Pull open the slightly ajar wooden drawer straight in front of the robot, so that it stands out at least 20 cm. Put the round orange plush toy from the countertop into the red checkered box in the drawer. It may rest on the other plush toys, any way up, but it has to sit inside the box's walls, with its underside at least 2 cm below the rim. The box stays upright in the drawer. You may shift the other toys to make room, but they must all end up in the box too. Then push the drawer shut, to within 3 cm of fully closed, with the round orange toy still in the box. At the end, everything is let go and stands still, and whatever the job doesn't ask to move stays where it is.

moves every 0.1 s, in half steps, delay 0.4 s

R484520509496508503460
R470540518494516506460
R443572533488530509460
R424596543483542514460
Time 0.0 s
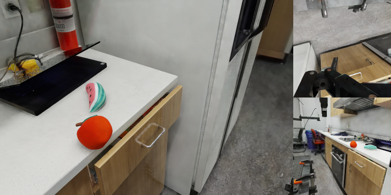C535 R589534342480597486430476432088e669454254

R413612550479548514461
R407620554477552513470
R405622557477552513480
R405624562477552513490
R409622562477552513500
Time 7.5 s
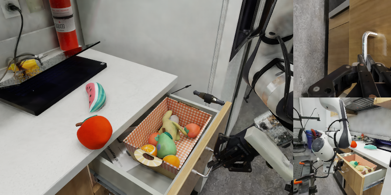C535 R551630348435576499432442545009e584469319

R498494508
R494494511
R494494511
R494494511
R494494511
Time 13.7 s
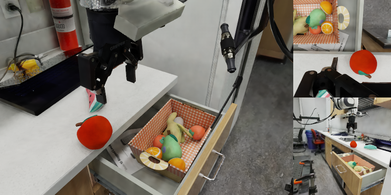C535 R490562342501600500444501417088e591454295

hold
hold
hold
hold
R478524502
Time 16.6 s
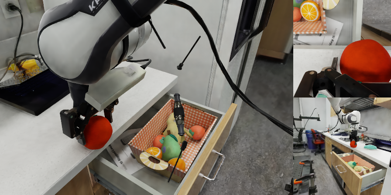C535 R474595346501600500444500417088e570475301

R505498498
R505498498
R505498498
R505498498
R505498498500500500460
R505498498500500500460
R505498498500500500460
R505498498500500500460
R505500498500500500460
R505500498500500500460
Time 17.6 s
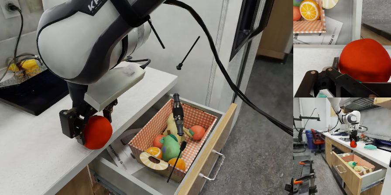C535 R473595346500600500444500417076e570475301

R514476503500500500460
R521454507
R560444524
R596440537
R633470548
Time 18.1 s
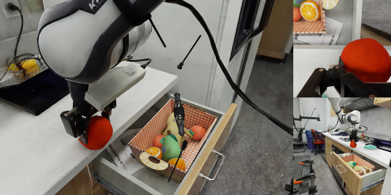C535 R474594346500600500444500417071e571473301

R654498552
R663522553
R664534551
R660536549
R654532548
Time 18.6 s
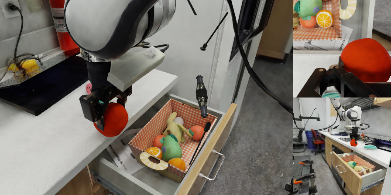C535 R492589354500600500444500417071e580464302

R649528549
R644526549
R620520543
R598514538
R554502523
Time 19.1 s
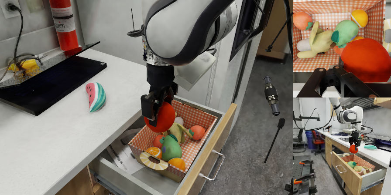C535 R520597363502600500444501417071e589458305

R520494513
R496490507
R487488507
R487490507
R487490507
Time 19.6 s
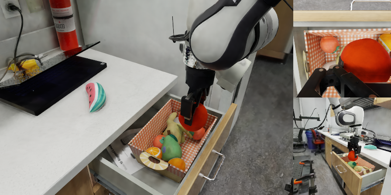C535 R540601369502600499444500417071e595455308

R488492505
R491496504
R492498502
R494500503
R495502504
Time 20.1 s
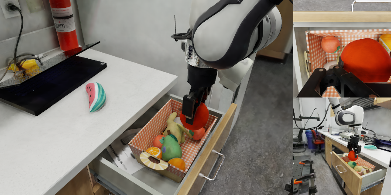C535 R539600369501600500444500417071e596454308

R495502504
R498502504
R498502504
hold
R499504502
R502504501
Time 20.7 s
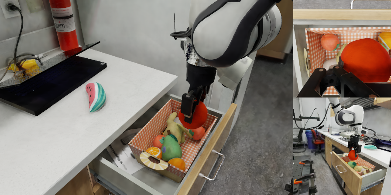C535 R538600370500600500444500417071e596454307

R502504501
R502504501
hold
hold
hold
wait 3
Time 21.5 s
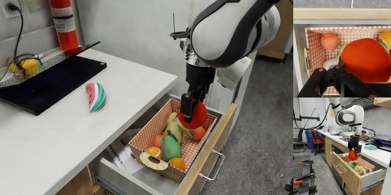C535 R538600370500600500444500417071e595455308

R501526498
R501552498
R500580500
R496602503
R496598507
R495586509
R492566510
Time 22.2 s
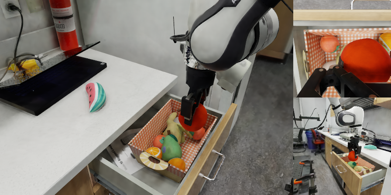C535 R539604369501600499444500417071e593457309

R490552510
R491544509
R494544506
R495544504
R495548504
